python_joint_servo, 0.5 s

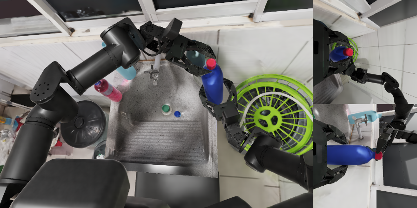R joints -42 -59 105 -90 -49 -51 -36, 476 -222 120, 94 34 -9, 34 -94 3, 76. L joints -78 6 -87 -53 51 7 -57, 484 -221 241, -24 -85 -47, -96 27 0, 50. Camera 150 -200 948, 26 23 -94, 6 -97 -22
right.servo_j([-0.741, -1.035, 1.839, -1.566, -0.853, -0.898, -0.633])
right.gripper.move(0.076)
left.servo_j([-1.360, 0.100, -1.514, -0.931, 0.898, 0.126, -0.992])
left.gripper.move(0.050)

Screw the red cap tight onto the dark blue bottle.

right.servo_j([-0.737, -1.033, 1.840, -1.562, -0.851, -0.901, -0.634])
right.gripper.move(0.061)
left.servo_j([-1.361, 0.100, -1.511, -0.935, 0.902, 0.125, -0.992])
left.gripper.move(0.051)
